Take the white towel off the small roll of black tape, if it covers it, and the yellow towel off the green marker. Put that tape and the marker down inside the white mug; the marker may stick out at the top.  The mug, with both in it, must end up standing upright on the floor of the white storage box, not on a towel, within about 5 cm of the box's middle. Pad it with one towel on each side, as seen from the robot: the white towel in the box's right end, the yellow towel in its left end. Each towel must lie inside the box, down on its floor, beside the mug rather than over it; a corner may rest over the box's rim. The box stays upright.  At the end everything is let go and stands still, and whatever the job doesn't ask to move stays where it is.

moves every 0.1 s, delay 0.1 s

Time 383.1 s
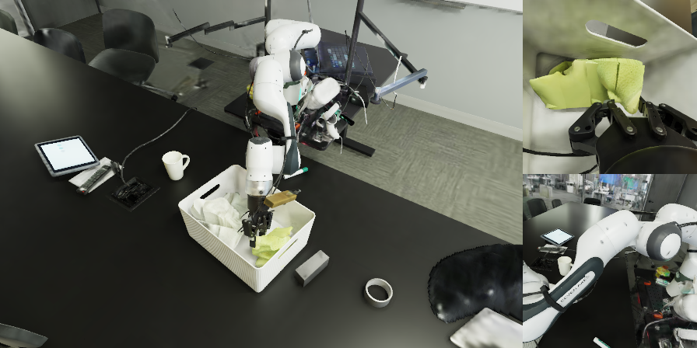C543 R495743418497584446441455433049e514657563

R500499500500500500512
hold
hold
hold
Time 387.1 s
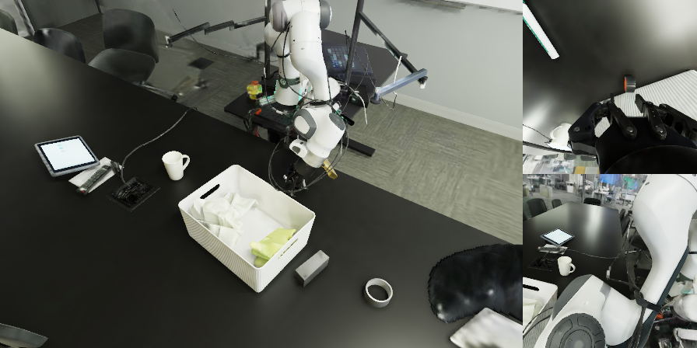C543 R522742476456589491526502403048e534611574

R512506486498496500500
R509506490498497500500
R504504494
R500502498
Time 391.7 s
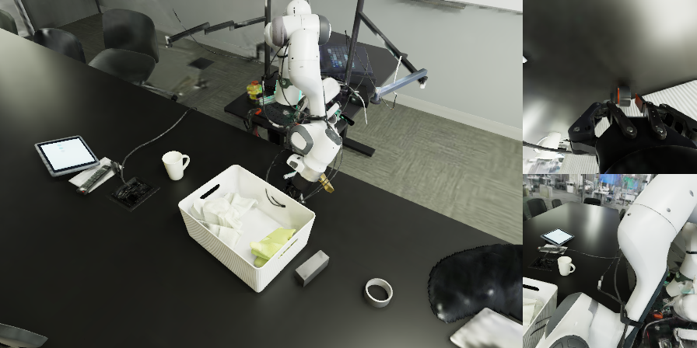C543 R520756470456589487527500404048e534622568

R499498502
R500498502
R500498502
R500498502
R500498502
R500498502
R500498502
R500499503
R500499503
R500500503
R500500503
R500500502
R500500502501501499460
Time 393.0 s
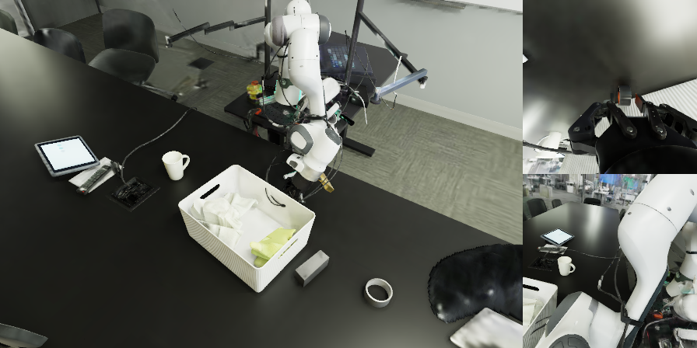C543 R520756470456589487527500404048e534622568

R500500501501501499460
R500500501501501499460
R500500501501501499464
R500501501501500499474
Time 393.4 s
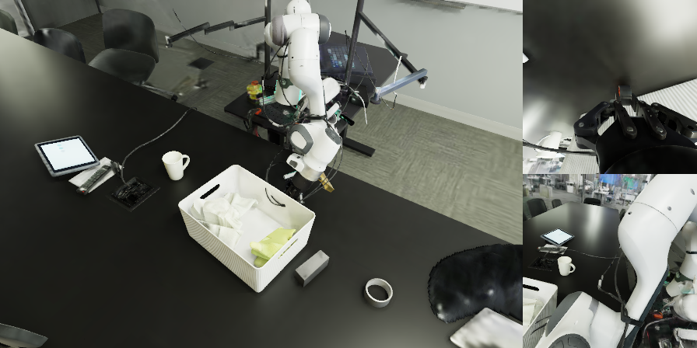C543 R520755470456589487527500404023e534622568

R501501501501500500479
R501501500501500500479
R501501500501500500479
hold
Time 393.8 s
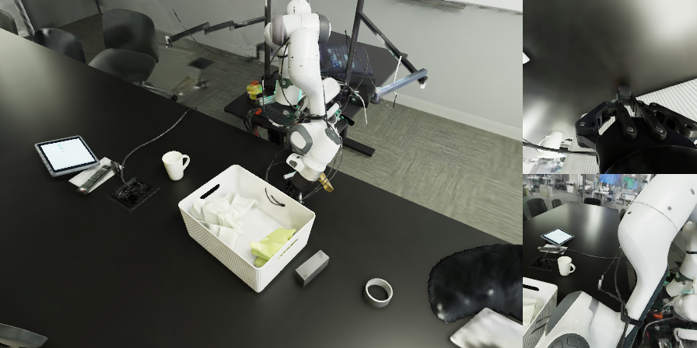C543 R520755471456589488526500404021e534622568

hold
hold
R501501498
R501501498
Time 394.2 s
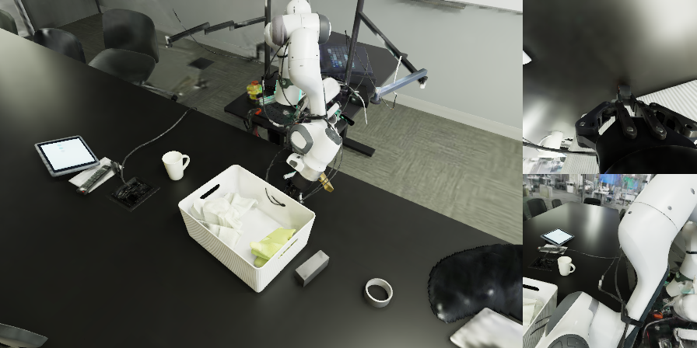C543 R520755471456589489527501404021e534622568

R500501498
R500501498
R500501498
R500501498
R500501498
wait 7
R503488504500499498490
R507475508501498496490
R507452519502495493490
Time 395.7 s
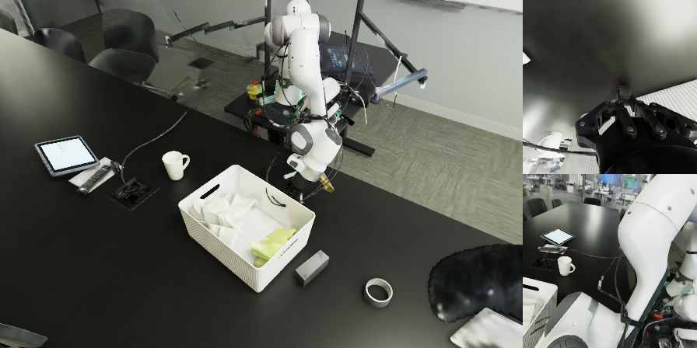C543 R521755470457589489527501404021e534621568

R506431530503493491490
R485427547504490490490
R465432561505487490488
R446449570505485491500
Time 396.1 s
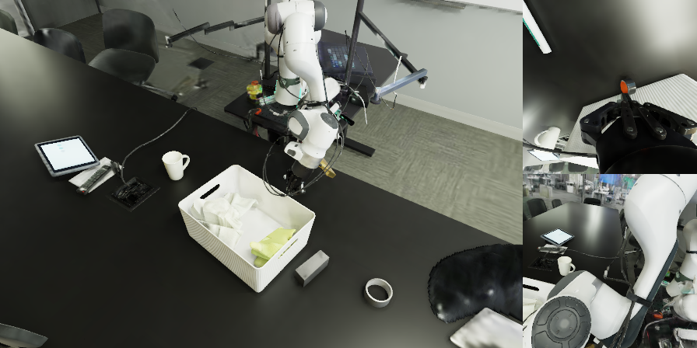C543 R521741473465593489534502406001e529610575

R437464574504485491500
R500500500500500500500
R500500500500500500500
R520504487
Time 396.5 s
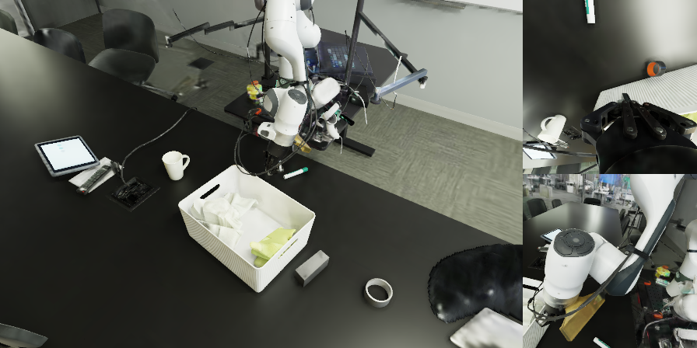C543 R504731486472595490543503410000e519598586

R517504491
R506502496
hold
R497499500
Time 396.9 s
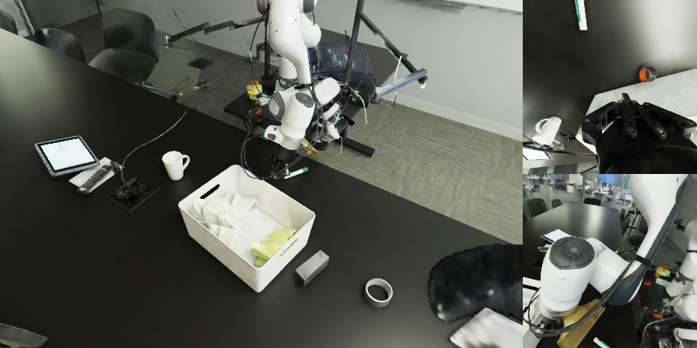C543 R509732483472595490544503410000e521600584

R498499501
hold
hold
hold
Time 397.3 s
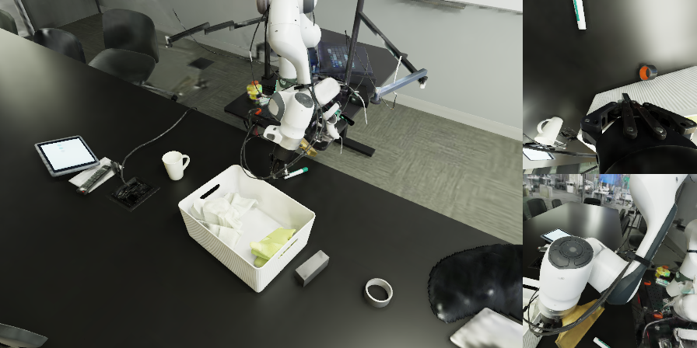C543 R508732483471595490542503410000e521600584

hold
hold
hold
hold
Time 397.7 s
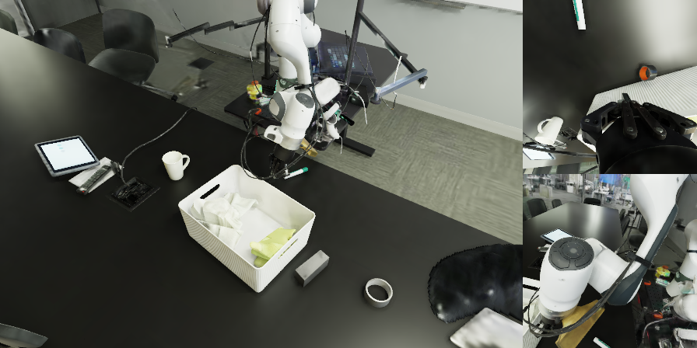C543 R509732483471595490542503410000e522600583

hold
R505503496500501502514
R512507491500501504511
R518512486499502507521
R521516480499502508511
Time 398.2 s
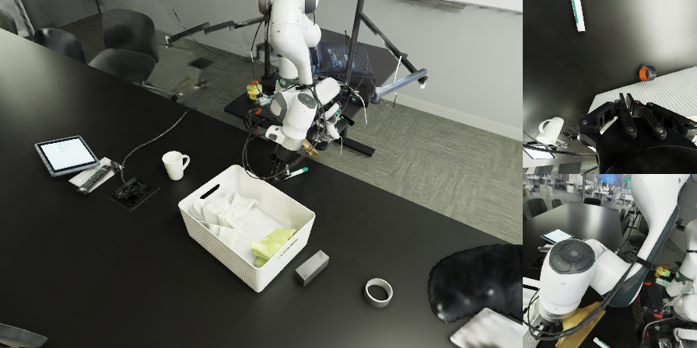C543 R510733483470595490541504409011e523600583

R522520477499503509523
R520521474499503509513
R519521473499503509525
R518521472499503509516
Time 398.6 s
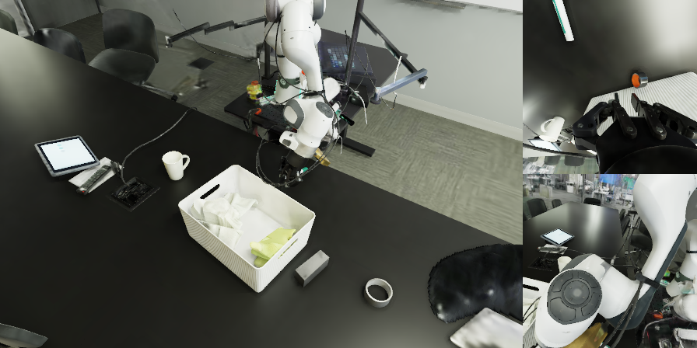C543 R518736478462592491538506408033e530605578

R518521472499503509525
R518521472499503509519
R515520474499502509518
R513519476499502508509
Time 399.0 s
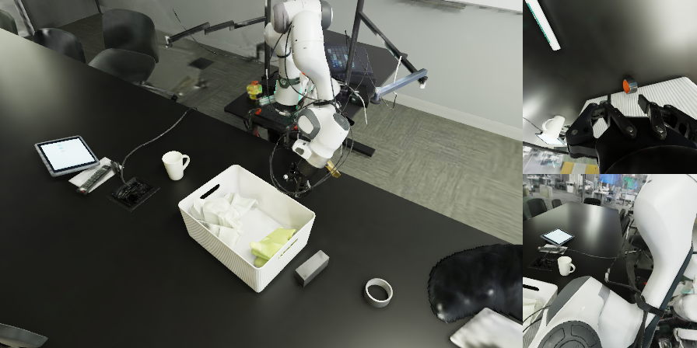C543 R525741473454589492534509407059e536613573

R506515481499501506507
R501511486499501504500
R497507490
R495505493
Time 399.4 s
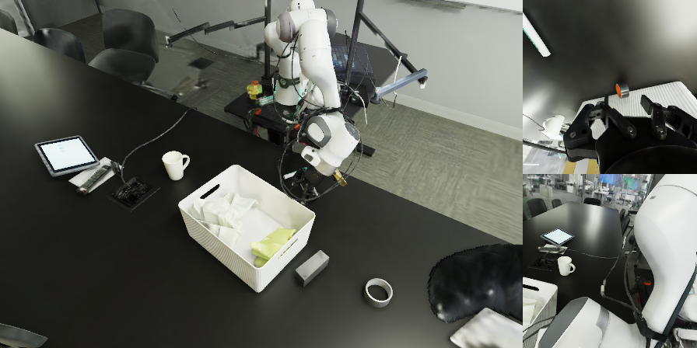C543 R529744469450586492532510406068e540619570

R495504494
R497504496
R498505497
R499504498
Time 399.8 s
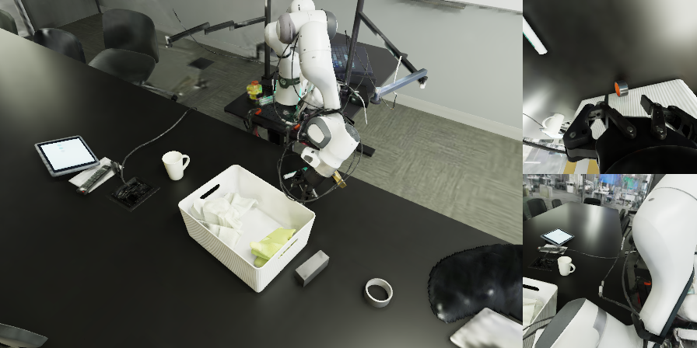C543 R528744468449585492532510406068e540620569

R500503499
hold
hold
hold
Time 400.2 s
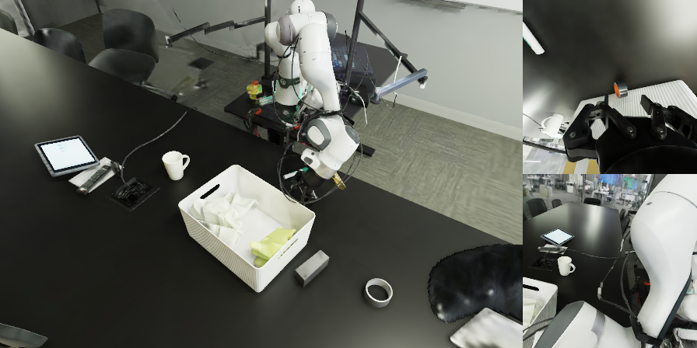C543 R527745467448585492532510406068e540621568

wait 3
R494507502
R488515502
R482525502
R479533500
R482532497
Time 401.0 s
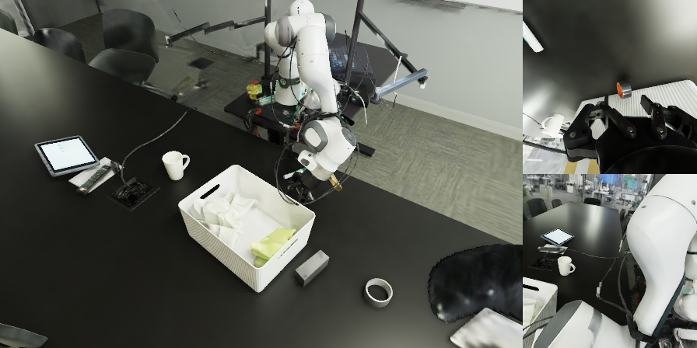C543 R524749469448585493531512406068e539623568

R486527494
R492517493
R498508492
R501503492
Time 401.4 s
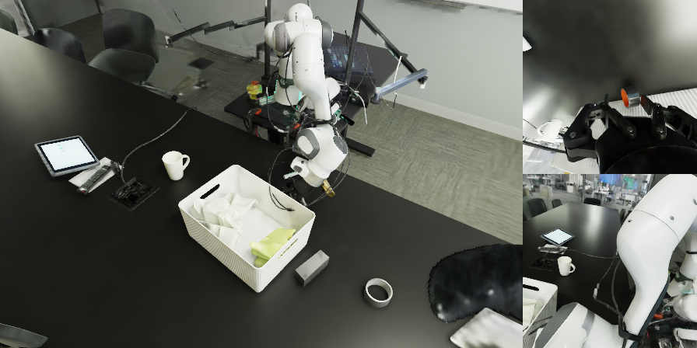C543 R519756469448585494531512406068e537627566

R501501493
R501501494
R501502495
R500502497
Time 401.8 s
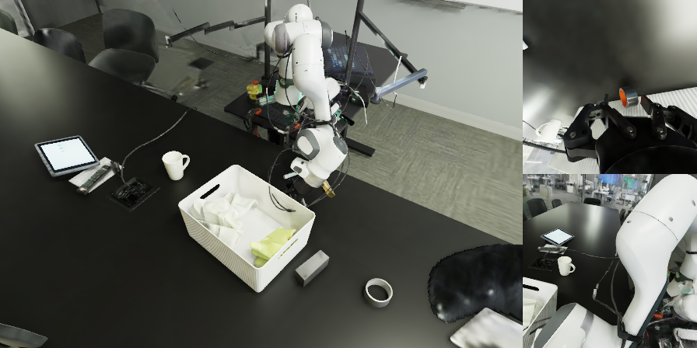C543 R519756468449586493531511406068e537627566

R500502498
hold
hold
hold
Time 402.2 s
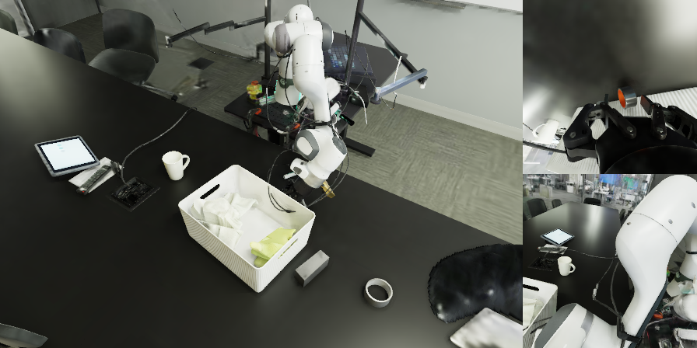C543 R519757467449586492532510406068e537628565

hold
R500499500500500499460
R499499500500500499460
R499499501500500499460
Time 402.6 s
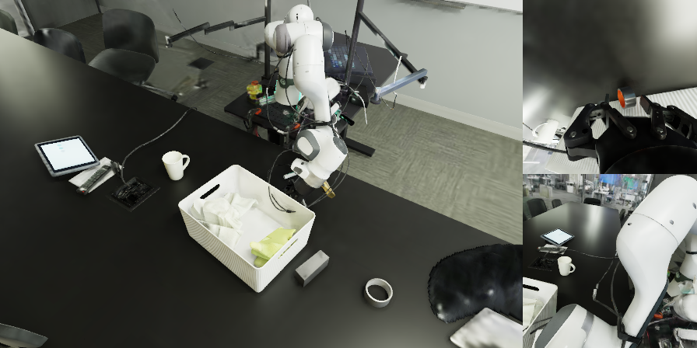C543 R519757467449585491533510406061e537628565

R500499501501500499460
R500499501501500499460
R500499501501500499464
R500500502501500499473
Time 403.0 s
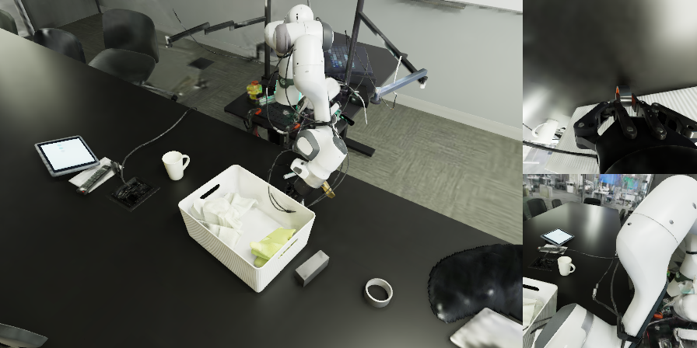C543 R519757467449585491533510406024e537628565

R500500502501500499478
R501500502501500499479
R502500502501500499479
R502500502
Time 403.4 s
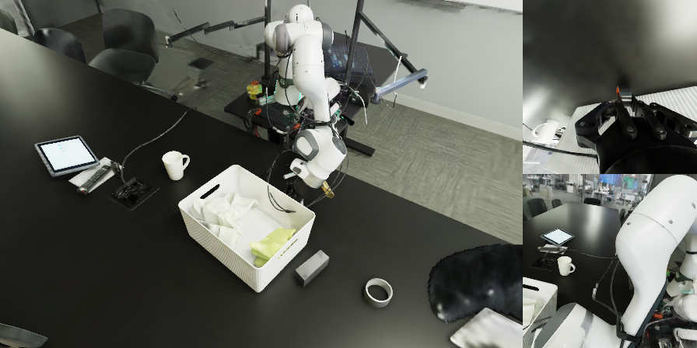C543 R519757467449585491532510406021e537628565

R502500502
R502500502
R502500502
R502500502
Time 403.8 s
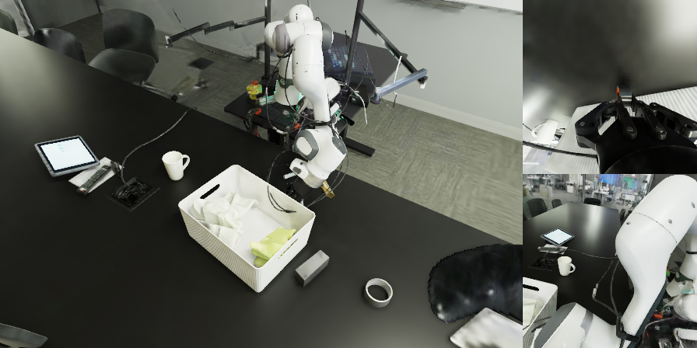C543 R519757467449586492533510406021e537628565

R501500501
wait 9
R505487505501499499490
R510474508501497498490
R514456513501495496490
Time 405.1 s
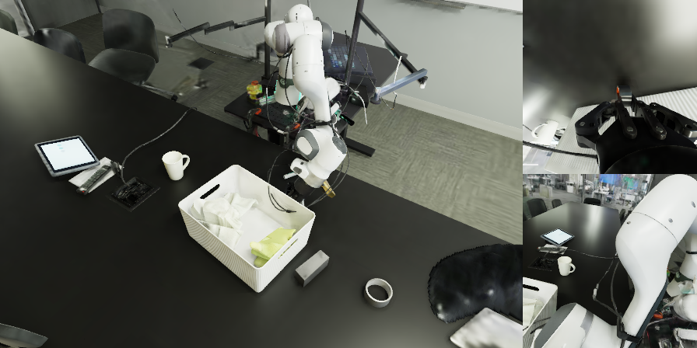C543 R520756467450586492533510406021e537626566

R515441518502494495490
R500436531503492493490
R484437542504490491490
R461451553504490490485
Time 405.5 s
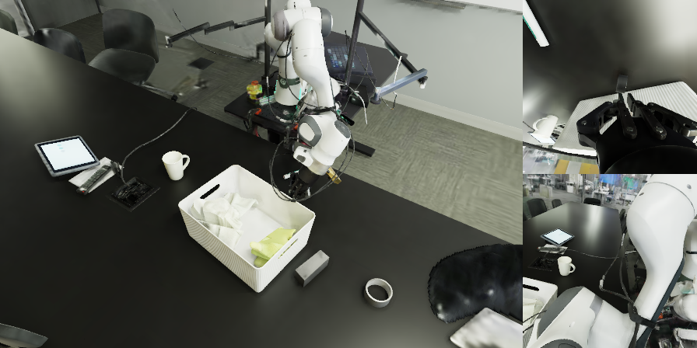C543 R524742470456589491540511409010e534615572

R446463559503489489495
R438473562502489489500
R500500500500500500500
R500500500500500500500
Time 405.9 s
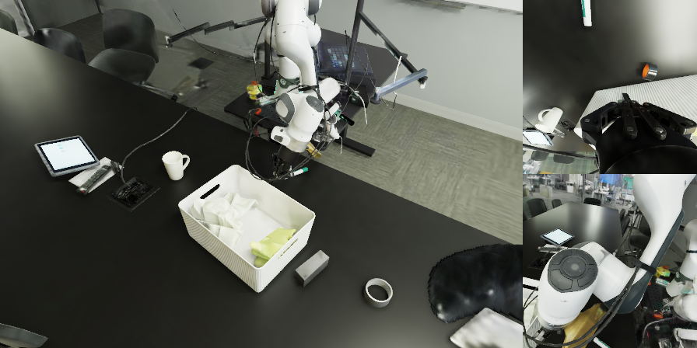C543 R508732484465593493549512413000e525600582

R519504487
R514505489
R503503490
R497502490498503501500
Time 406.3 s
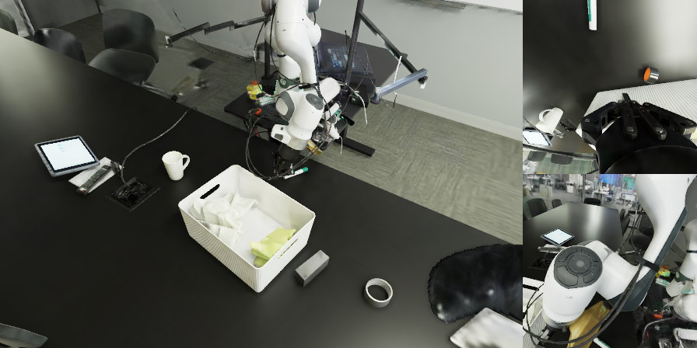C543 R511732485465593493550512414000e525599583

R496501491
R497501494
R498501496
hold
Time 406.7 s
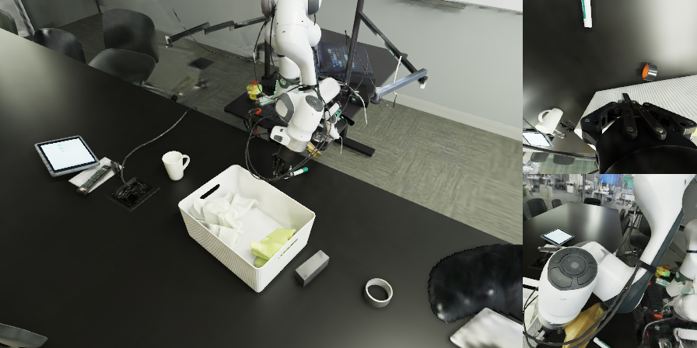C543 R511732483465593492548511413000e525600582

hold
hold
hold
R499499501
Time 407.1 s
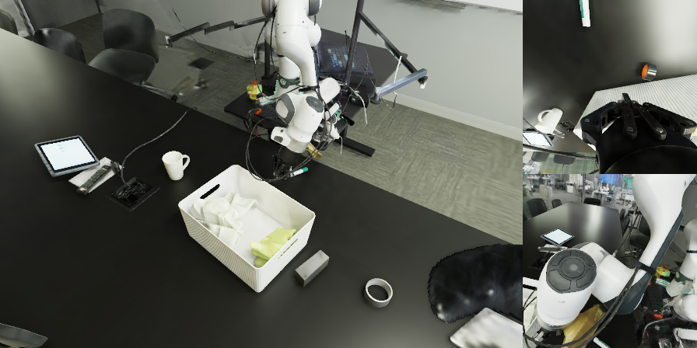C543 R511733482464593492548511413000e525601582

R499499502
R499499502
R499499501
hold
R507506496500501498514
R515513490499502496511
R525521483498505493523
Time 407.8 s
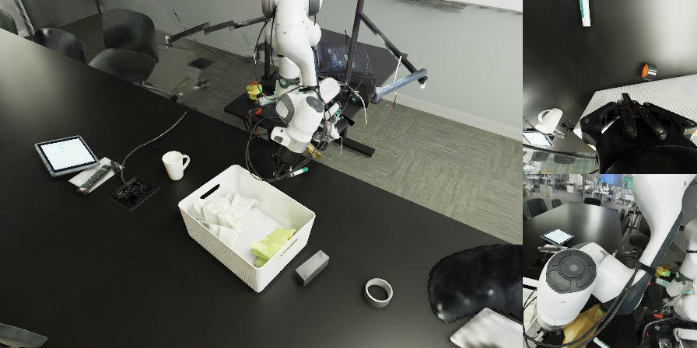C543 R511733482464593492548511413006e525602581

R533529477498506490514
R537533473497507488526
R537535470497507487516
R532531472497507489520
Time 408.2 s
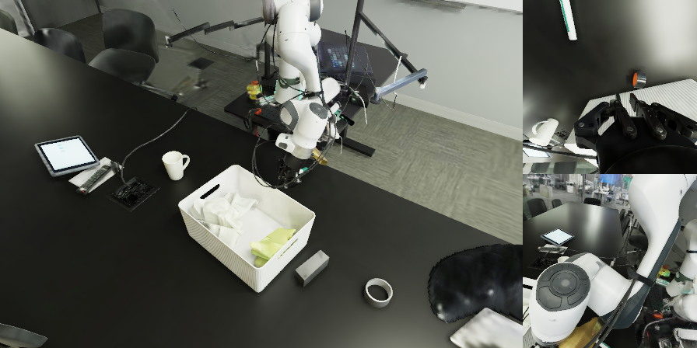C543 R518739478470595493544507410028e526606577

R527527475497506490514
R519518481497504492506
R513511486497503494500
R508506490498502495500
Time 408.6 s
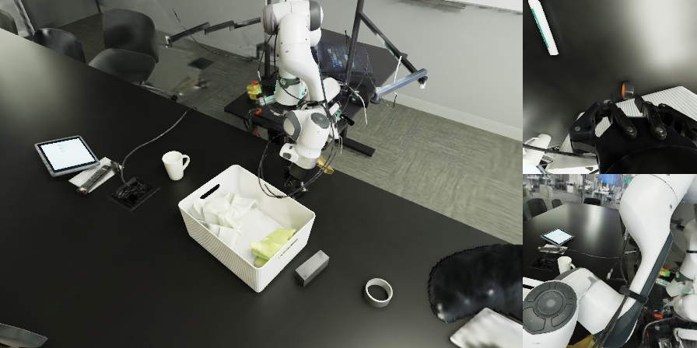C543 R525745474475597493540503408045e526613573

R507503492498501496500
R507503494499501496500
R507503495499501496500
R506503496499500497500
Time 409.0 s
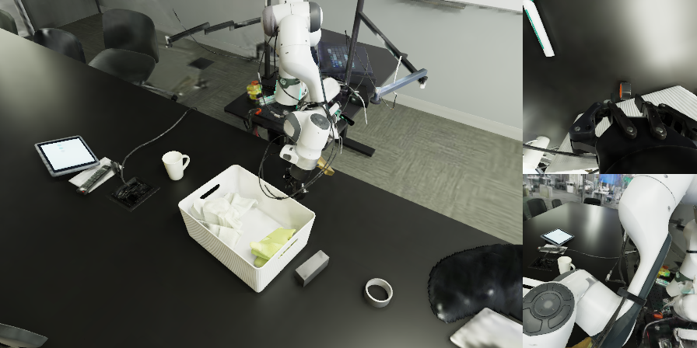C543 R525746472476597492539502408046e526614572

R503503497
R501502498
hold
hold
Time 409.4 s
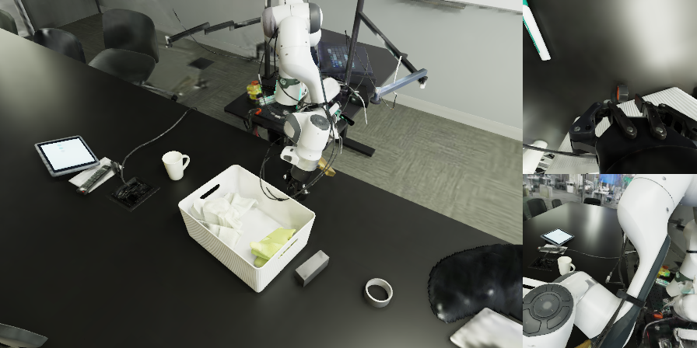C543 R527747471478597491538500408046e526614572

hold
hold
hold
hold
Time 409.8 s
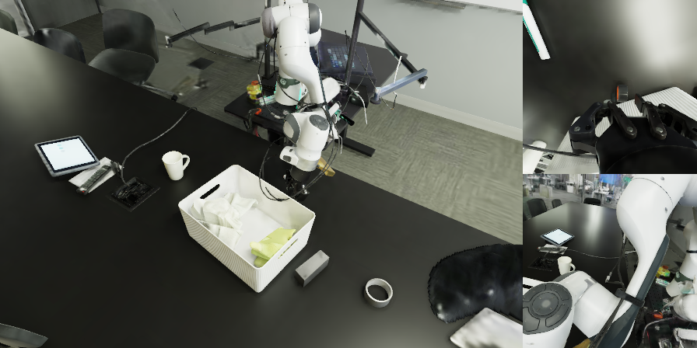C543 R527747471479597491539500408046e526615572

R498509500
R496517499
R493528498
R490535496
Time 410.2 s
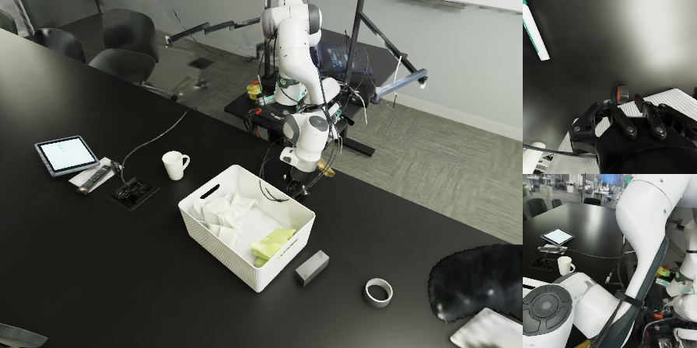C543 R527749471479597492539500408046e525616571

R490533495
R490527494
R492516494
R494507494
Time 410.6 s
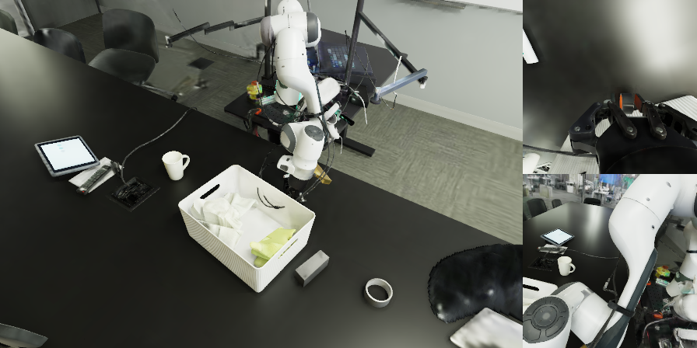C543 R525758472481598492538501408046e525622568

R495501495
R495499496
R495499498
R495499499
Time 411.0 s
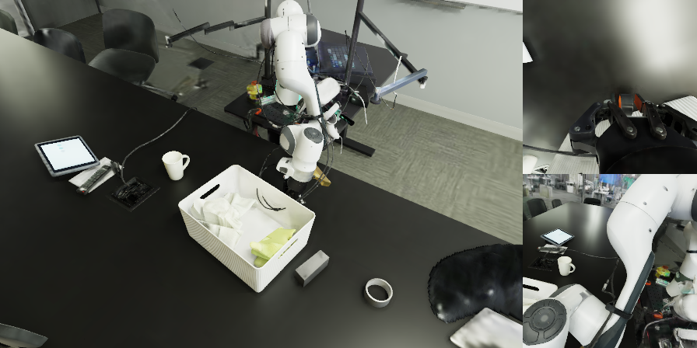C543 R525759470481598492538500408046e524623568

R495500499
R497500499
hold
hold
